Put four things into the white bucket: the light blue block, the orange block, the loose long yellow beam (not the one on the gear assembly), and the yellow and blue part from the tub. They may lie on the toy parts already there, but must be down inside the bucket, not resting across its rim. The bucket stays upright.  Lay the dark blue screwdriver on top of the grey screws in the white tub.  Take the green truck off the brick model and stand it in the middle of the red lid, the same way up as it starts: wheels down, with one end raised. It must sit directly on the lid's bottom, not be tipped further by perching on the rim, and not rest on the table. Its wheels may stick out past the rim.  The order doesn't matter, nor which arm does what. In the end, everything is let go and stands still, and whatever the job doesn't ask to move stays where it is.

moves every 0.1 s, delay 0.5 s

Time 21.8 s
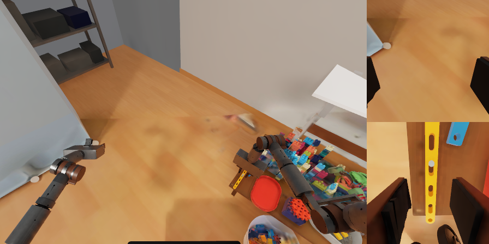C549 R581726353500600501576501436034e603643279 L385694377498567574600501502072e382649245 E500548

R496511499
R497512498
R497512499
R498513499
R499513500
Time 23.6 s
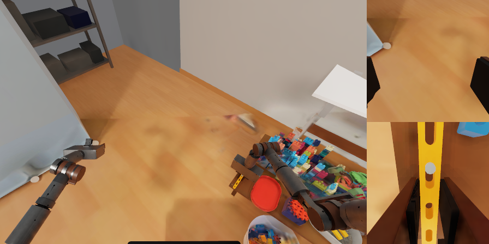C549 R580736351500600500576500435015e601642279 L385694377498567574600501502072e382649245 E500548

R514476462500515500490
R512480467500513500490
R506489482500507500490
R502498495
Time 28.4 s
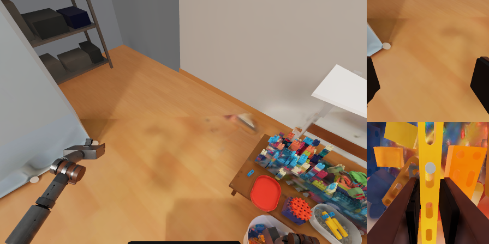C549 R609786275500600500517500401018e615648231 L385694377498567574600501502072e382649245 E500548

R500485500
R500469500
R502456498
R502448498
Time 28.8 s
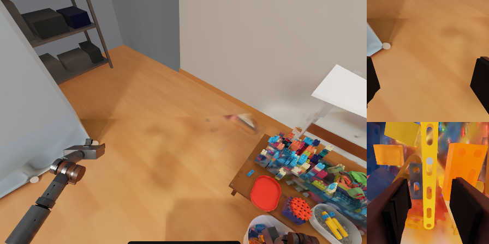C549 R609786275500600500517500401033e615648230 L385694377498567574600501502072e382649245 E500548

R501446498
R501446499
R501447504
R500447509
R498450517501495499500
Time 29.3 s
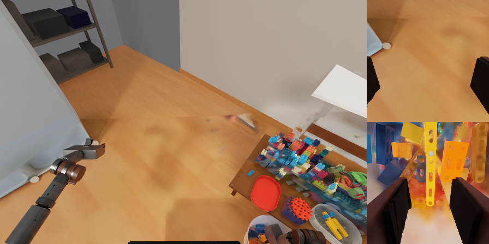C549 R608774275499600500517500401033e618646221 L385694377498567574600501502072e382649245 E500548

R496454522501491500500
R495459529501486500500
R495463535501483500500
R495470535501484500500
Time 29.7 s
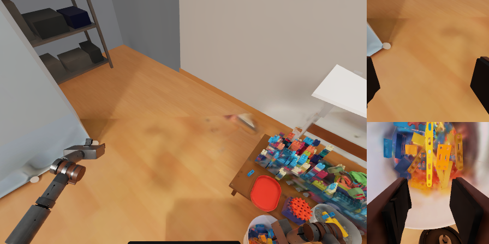C549 R609748276500600499517499401033e623641210 L385694377498567574600501502072e382649245 E500548

R495475533501486500500
R496487520501493500500
R499496508
hold
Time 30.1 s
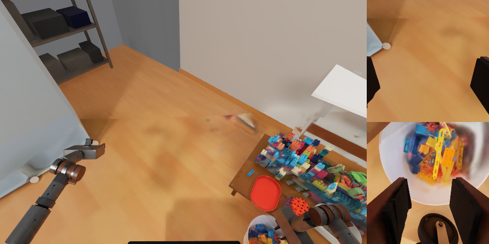C549 R607729285500600499532499405033e629641213 L385694377498567574600501502072e382649245 E500548

hold
R500502505e498502505
R500507519e494506517
R499512538500498500500e488509533
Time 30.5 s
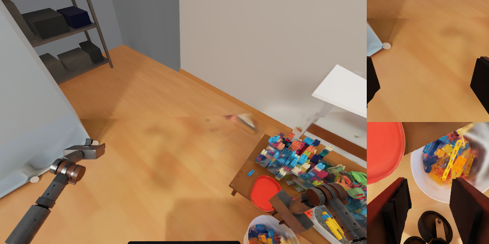C549 R605720297500600501547501412033e634643224 L385694377498567574600501502072e382649245 E500548

R496513554501497500500e482511547
R492512566501497500500e477509558
R488509572501496500500e474505566
R485503574501495500500e473500569
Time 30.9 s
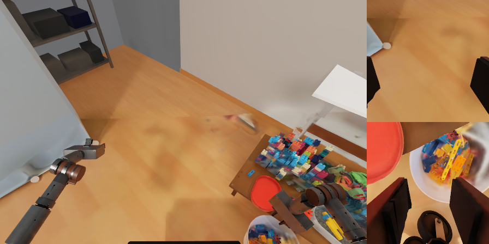C549 R606722298500600500546500411033e633644227 L385694377498567574600501502072e382649245 E500548

R482498571500494501500e473494567
R480493564500493501500e474489563
R481490555501494501500e478487553
R485490541500495500500e484487540
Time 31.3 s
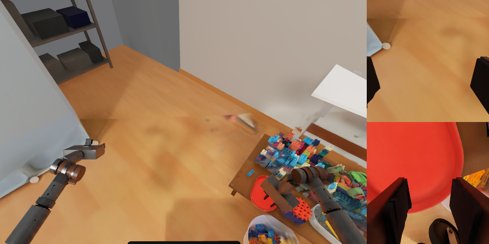C549 R604727320500600500550500414033e625647246 L385694377498567574600501502072e382649245 E500548

R490492524500497500500e490491525
R496496510e496496509
R499499503
hold
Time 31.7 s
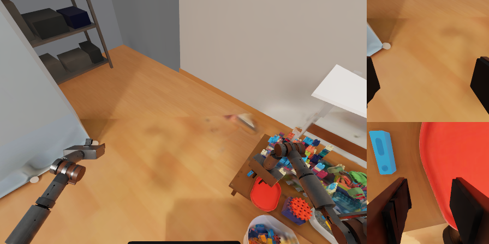C549 R597727347500600500558500419033e615645271 L385694377498567574600501502072e382649245 E500548

hold
hold
R502505502
R505509505
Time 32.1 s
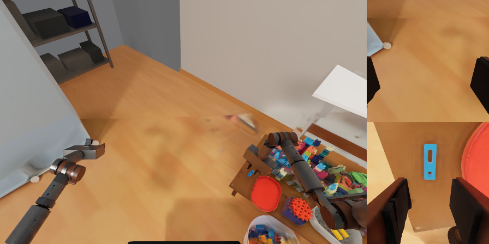C549 R593724356500600501561501421033e611642281 L385694377498567574600501502072e382649245 E500548

R506510506500501500500
R506510506
R504511504
R502512502
R501513501
R500513500
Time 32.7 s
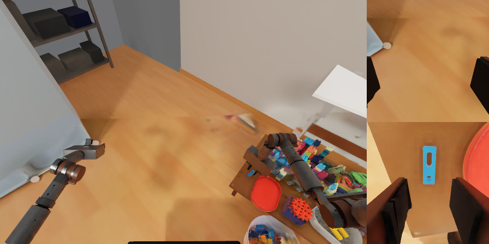C548 R594724360500600500561501421033e609637285 L384690381499567574600501501072e380645249 E500548

R500513500
R500513500
R500507500500501500466
R499501500500501500466
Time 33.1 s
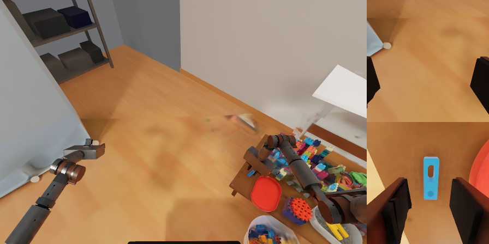C548 R595729361500600501560501420033e609636287 L384690381499567574600501501072e380645249 E500548

R499500500500500500486
R500500500500500500486
R500500500500500500486
R500487497500501500490
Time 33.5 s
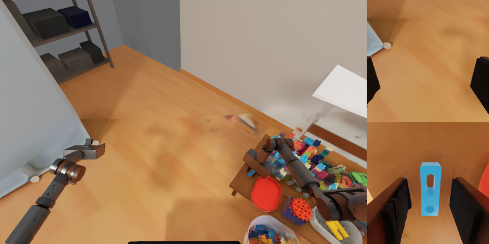C549 R596737359500600501561501421033e609639286 L385694377498567574600501502072e382649245 E500548

R501473494500502500490
R503470479500508500490
R505472464500513500490
R506474456500513500490
R506474457500513500490
R505474457500514500490
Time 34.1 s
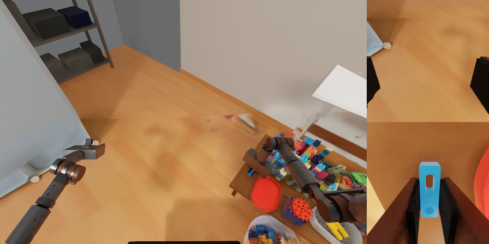C548 R595730361500600500559500419014e608637286 L384690381499567574600501501072e380645249 E500548

R506473458500514500490
R505477463500511500490
R504481470500509500490
R502490484500505500490
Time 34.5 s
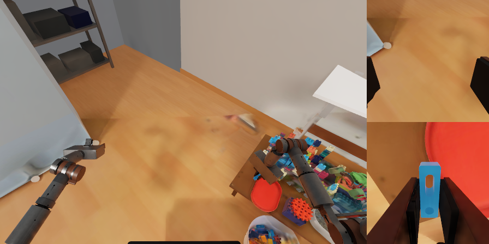C548 R597717347500600500544500410014e612642271 L384690381499567574600501501072e380645249 E500548

R500498496
hold
hold
hold
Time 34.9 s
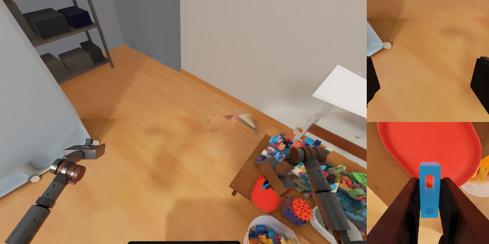C548 R599706331500600500526500404014e614645256 L384690381499567574600501501072e380645249 E500548

R501506495e501500494
R502522480e504500478
R502539460500500498490e507499458
R502551440e510496443
R502554426e512491435
R501550419e512485434
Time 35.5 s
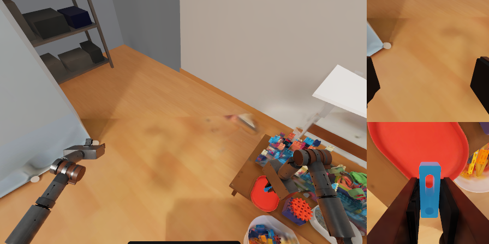C548 R599705328500600501524501403014e614645251 L384690381499567574600501501072e380645249 E500548

R500541421498500501490e510482441
R500529433e508483453
R500516456e505488471
R500506482e502495489
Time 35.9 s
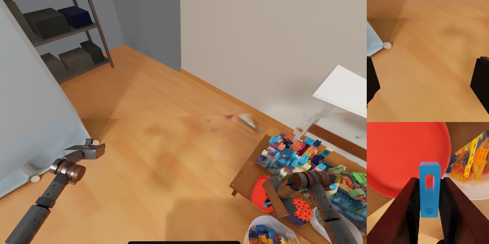C548 R600718315501600503524502403014e616645238 L384690381499567574600501501072e380645249 E500548

R500501496
hold
hold
hold
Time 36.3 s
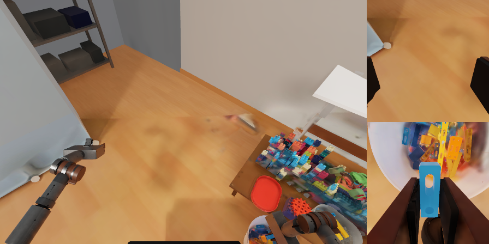C548 R600736284500600502524501403014e620638213 L384690381499567574600501501072e380645249 E500548

R501503501e500501502
R502511503500501501490e499503506
R502521506e497506512
R503530509e495508517
R503536511e493509522
R503540510e492510525
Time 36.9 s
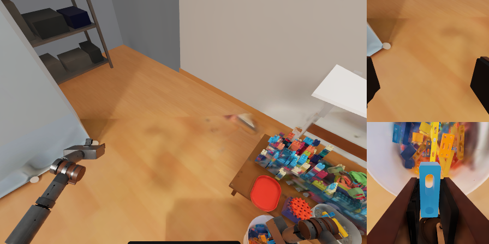C549 R601741277500600501524500403014e622641208 L385694377498567574600501502072e382649245 E500548

R504543509500500501490e491510527
R504543508e490509529
R503541505e490508530
R502539503e490507531
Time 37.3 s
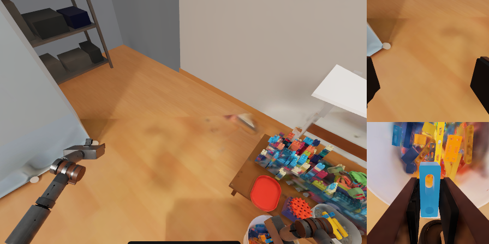C549 R602751280500600501523501403014e621643213 L385694377498567574600501502072e382649245 E500548

R502535500e490506530
R502529499499500499490e491504528
R501524498e492503525
R500518499e493502520
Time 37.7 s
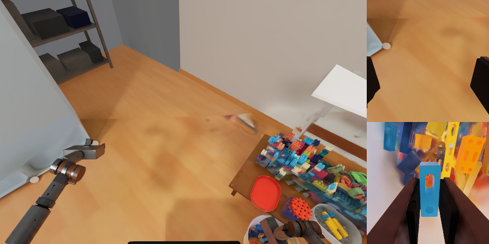C549 R604770283499600501524501403015e617647224 L385694377498567574600501502072e382649245 E500548

R500513497500500499490e495501514
R500507498e497501509
R500502500e499500504
hold
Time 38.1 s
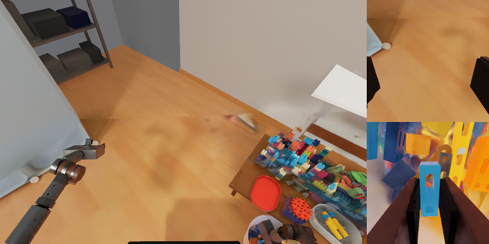C549 R605784282500600500523500403015e614649235 L385694377498567574600501502072e382649245 E500548

hold
hold
hold
R500500500500500500520
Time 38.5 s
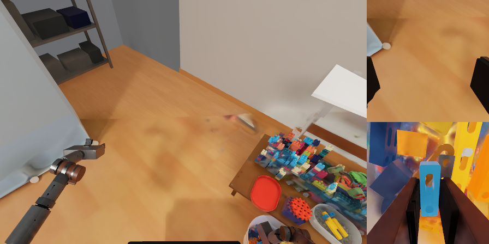C549 R605788281501600500524500403015e612649241 L385694377498567574600501502072e382649245 E500548

R500500500500500500520
R500500500500500500512
hold
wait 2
R500483500
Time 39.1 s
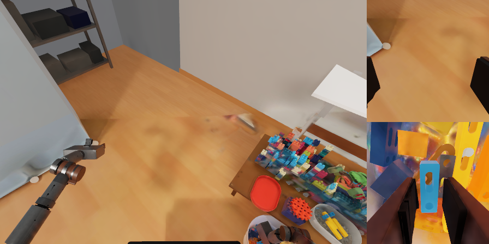C549 R605788281501600500523500403027e612649241 L385694377498567574600501502072e382649245 E500548

R500467500
R501454497
R502446497
R507444497
R511445497
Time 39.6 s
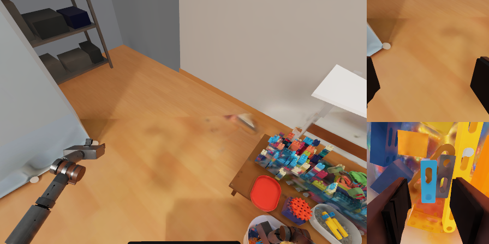C549 R605787282500600500523500403033e612649239 L385694377498567574600501502072e382649245 E500548

R521449496501499497500
R530452494502498494500
R537456493502498492500
R542460492502498492500
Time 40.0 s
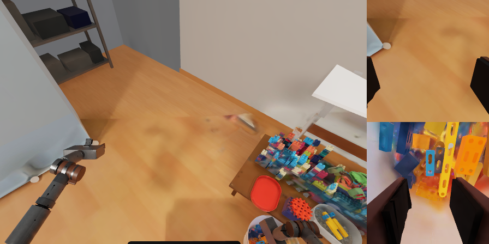C549 R604767282500600500524500403033e618646222 L385694377498567574600501502072e382649245 E500548

R543462492502498492500
R544463491502498492500
R538467493502498493500
R532472493501498494500
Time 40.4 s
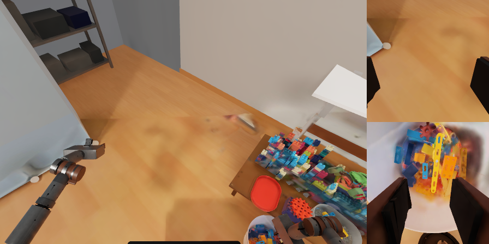C549 R614745280505600502525500403033e627641210 L385694377498567574600501502072e382649245 E500548

R517485496501499497500
R506496499
hold
hold
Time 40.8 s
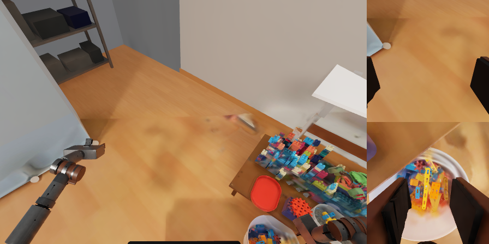C549 R632729278517598505528500404033e637634203 L385694377498567574600501502072e382649245 E500548

R508498507e499503504
R529490524500500497500e500509515
R550480541501500495500e500515526
R557472548502501496500e500517532
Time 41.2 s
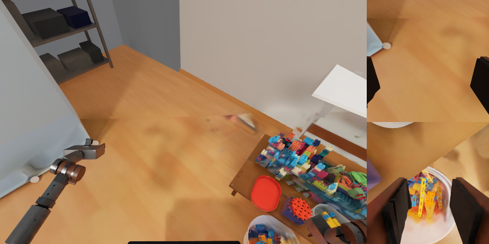C549 R638724276521598507529500404033e642631200 L385694377498567574600501502072e382649245 E500548

R550471542502501498500e501514531
R532479528e501509521
R513491512e500504509
R502498503
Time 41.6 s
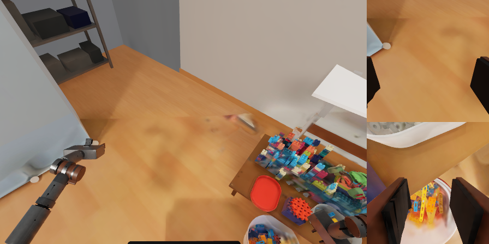C549 R646721282523597506530499404033e642633203 L385694377498567574600501502072e382649245 E500548

hold
hold
hold
R501504502
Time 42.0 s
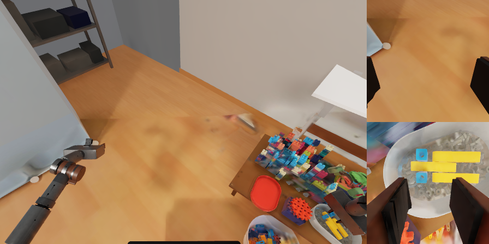C549 R664711297526596508529500404033e642638213 L385694377498567574600501502072e382649245 E500548

R502508505500501500500
R503510507
R502510507
R501510505
R501511503
R501511501
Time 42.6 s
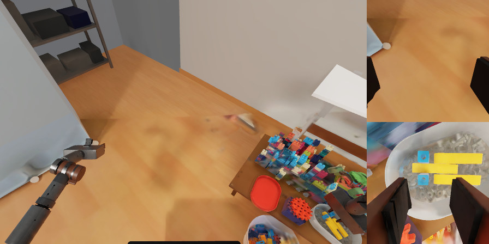C549 R664712298526596508529500404033e642638215 L385694377498567574600501502072e382649245 E500548

R500512500
R499512500
R500512500
R500512500
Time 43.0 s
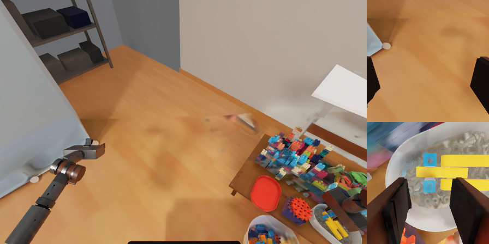C549 R665716300526596508528500404033e641639217 L385694377498567574600501502072e382649245 E500548

R500512500
R499507500500501500466
R499502500500501500467
R500500500500500500485
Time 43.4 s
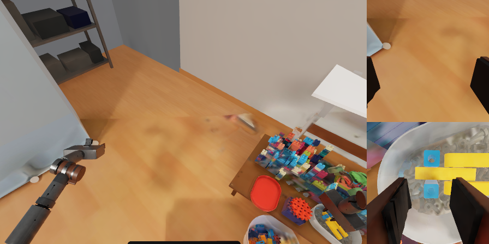C549 R665721300526596508528500404033e640640218 L385694377498567574600501502072e382649245 E500548

R500500500500500500485
R500500500500500500485
R500490500
R500480500
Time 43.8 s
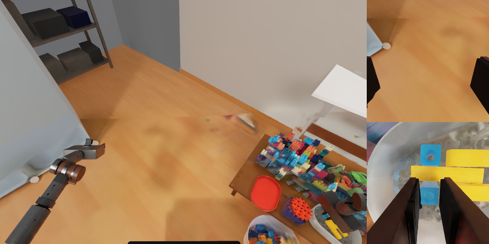C549 R665725300526596508528500404016e639641219 L385694377498567574600501502072e382649245 E500548

R501469500
R501462500
R501467501
R501474501
R501486501
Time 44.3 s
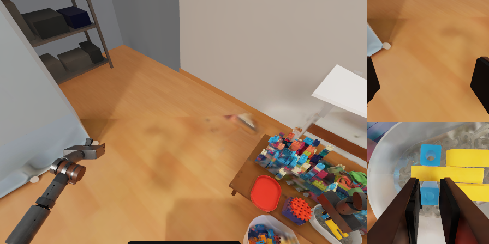C549 R665722300526596507528500404015e639641219 L385694377498567574600501502072e382649245 E500548

R501496501
hold
hold
R483509484499495502490e493497484
